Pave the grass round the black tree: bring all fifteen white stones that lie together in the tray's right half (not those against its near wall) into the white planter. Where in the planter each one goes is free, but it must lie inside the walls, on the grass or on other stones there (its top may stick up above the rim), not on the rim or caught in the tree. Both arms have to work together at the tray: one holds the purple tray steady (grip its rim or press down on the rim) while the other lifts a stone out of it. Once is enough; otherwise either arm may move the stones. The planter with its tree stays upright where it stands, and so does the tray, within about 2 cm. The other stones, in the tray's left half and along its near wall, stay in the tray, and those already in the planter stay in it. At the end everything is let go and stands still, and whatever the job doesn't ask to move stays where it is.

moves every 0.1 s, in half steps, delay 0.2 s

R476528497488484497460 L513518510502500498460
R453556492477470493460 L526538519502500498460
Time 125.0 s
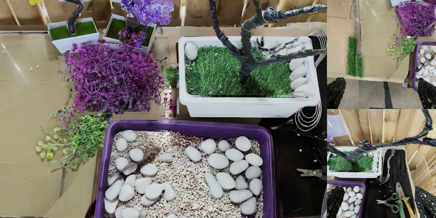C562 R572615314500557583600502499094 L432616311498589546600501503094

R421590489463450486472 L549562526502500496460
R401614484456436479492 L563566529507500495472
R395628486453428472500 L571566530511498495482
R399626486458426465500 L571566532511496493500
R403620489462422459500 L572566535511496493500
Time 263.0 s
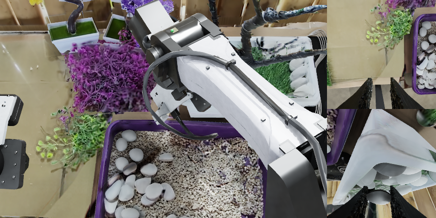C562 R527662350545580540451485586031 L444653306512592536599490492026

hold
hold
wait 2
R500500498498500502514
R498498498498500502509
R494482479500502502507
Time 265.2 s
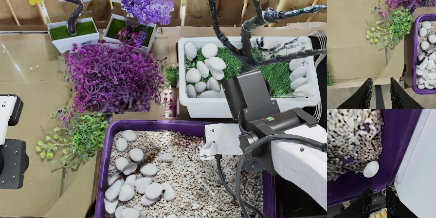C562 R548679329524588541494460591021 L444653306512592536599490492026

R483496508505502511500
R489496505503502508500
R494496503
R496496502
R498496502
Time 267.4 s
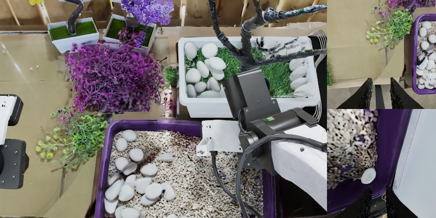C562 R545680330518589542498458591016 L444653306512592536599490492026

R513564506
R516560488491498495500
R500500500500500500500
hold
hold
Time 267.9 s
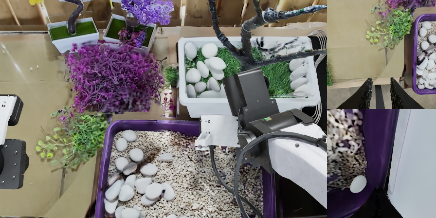C562 R545682334517587546499453588002 L444653306512592536599490492026

hold
R506502485490498497500
R509502471483498492500
R509508471487498494500
R509514475494498497500
R510524481
R510532485
R509532493
R506534499
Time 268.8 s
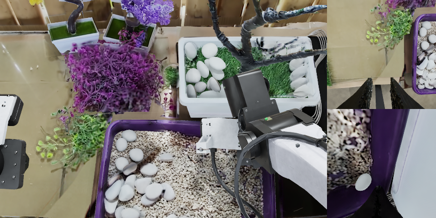C562 R545682332518588544498456590002 L444653306512592536599490492026

R509538495494498497500
R509542493492498497500
R509540493492498497500
R509538493494498497500
R509532493
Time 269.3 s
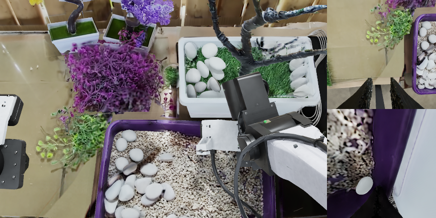C562 R546684333518588544498456590002 L444653306512592536599490492026

R509530495
R507528495
R507528495
R507528495
R506524497
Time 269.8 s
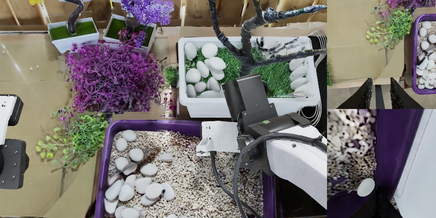C562 R546685332518588543498456590002 L444653306512592536599490492026

R504514498
R504514498
R503514492
R500514486
R497514473
R496514463
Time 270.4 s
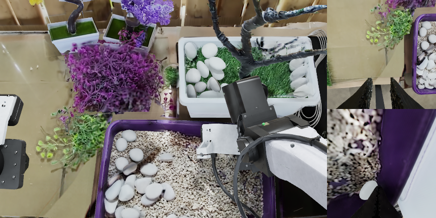C562 R546687332518588543497457590002 L444653306512592536599490492026

R495514457
R496514449492502497500
R496514451490502497500
R497514455488502497500
R502500452484502496500
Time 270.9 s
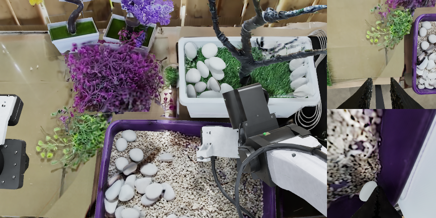C562 R546687331518586547498452588001 L444653306512592536599490492026

R504486446482502496500
R500460452486500496534
R494434461490500499534
R493442473494500499518
R492458479
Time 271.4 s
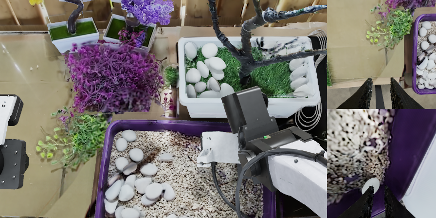C562 R546685328519588544497456590026 L444653306512592536599490492026

R495480477494502499500
R497486477494502499500
R494484481
R494484485
R495484487
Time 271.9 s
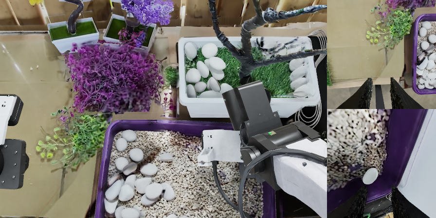C562 R546681326518588543497457590035 L444653306512592536599490492026

R499488492
R502492496
hold
hold
hold
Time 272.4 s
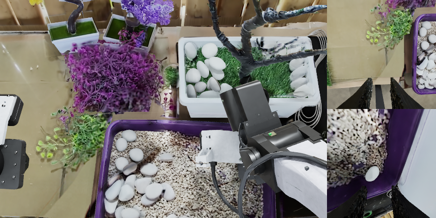C562 R545679325518589543498457590035 L444653306512592536599490492026

hold
hold
R504506486472504485500
R505512470443508469500
R499520474432510464500
R502536466428512463500
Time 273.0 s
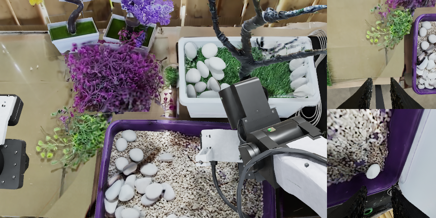C562 R544677325521590539498461592035 L444653306512592536599490492026

R510550469450508476500
R510554487475504487500
R514558487487502492500
R513564489489502495500
R515572490489502495500
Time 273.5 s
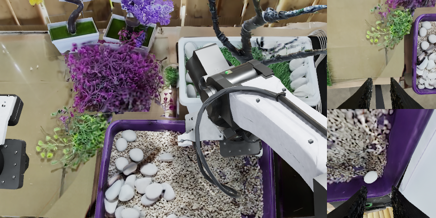C562 R541679329532593517498482598035 L444653306512592536599490492026

R518574488489502495500
R524566487489500495500
R528556485489500495500
R534548486491498495500
R542546487491500495500
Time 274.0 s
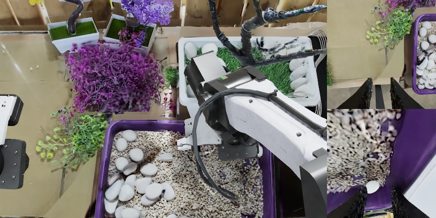C562 R541685329533593516498484599035 L444653306512592536599490492026

R538542486491500495500
R530536487491498495500
R521532488490498497500
R519532488490498497500
R519532488492498497500
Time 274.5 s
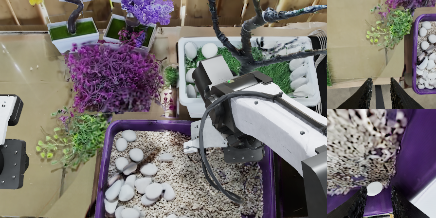C562 R544687328534593515499485599035 L444653306512592536599490492026

R519532488492498497500
R519532488490498497500
R515526492492498497500
R507520493492498497500
R503514494
R502506496
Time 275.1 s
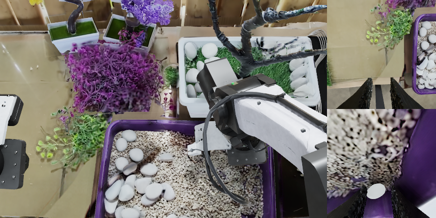C562 R546689327534593513498487599035 L444653306512592536599490492026

R500502496
hold
hold
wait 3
R500500496500500500465
R500500496500500500465
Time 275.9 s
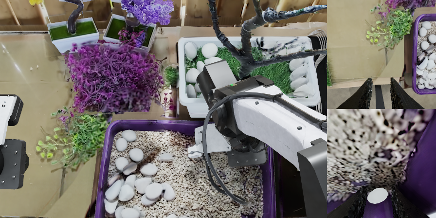C562 R546691327535593512498488599035 L444653306512592536599490492026

R500500498500500500477
R500500498500500500477
R500500498500500500477
hold
R501482492498500500490
R502466484496502498490
R499428472495496493490
R497388459493490487490
R483338472496474469490
R462304496501458454490
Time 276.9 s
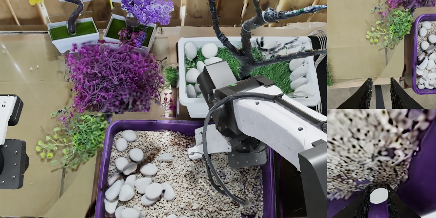C562 R546689325536593510497490599024 L444653306512592536599490492026

R439308541504446444490
R436324565501440438490
R454394587501452444490
R469458597497464453490
R495502564496478467490
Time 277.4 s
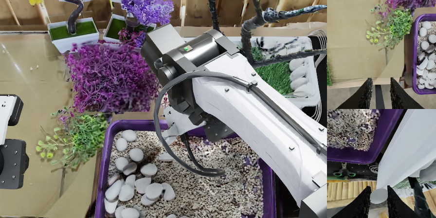C562 R532658334549582529468486594024 L444653306512592536599490492026

R506516539496488481490
R508502517501492492490
R504494515502496496490
R505492513
R505488513
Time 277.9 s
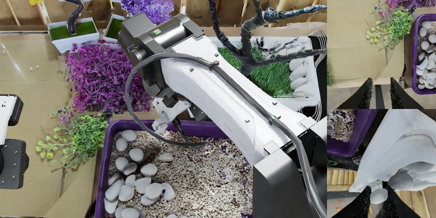C562 R529660343557575533456495590024 L444653306512592536599490492026

R503486512
R503486512
R501488512
R499488510
R499492508
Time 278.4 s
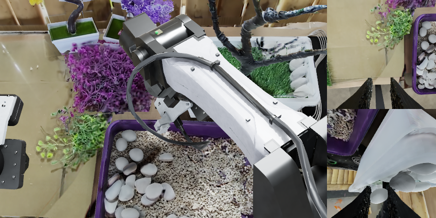C562 R530660344558575533455496589024 L444653306512592536599490492026

R500496504
hold
hold
hold
hold
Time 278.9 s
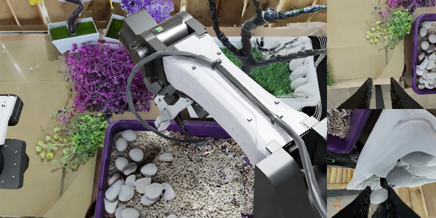C562 R530659345558574534455494589024 L444653306512592536599490492026

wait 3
R498500500500500500514
R500498500500500500509
R494480485501502506508
R492462469502504514500
R466458450507526545500
R442452431511548576500
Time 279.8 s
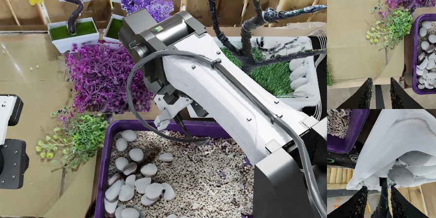C562 R530659345558574534455494589033 L444653306512592536599490492026

R433450438517566593500
R431452450521576595500
R437462467523580593500
R442470479524584589500
R448468494530588590500
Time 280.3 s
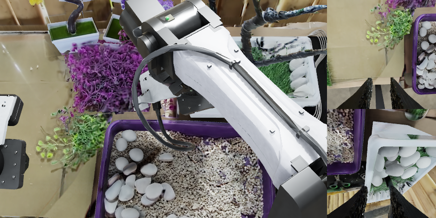C562 R522654340536588530488472595033 L444653306512592536599490492026

R451468504536590589500
R452466511542590587500
R450460518548590586500
R451452526557590583500
R450446530563590582500
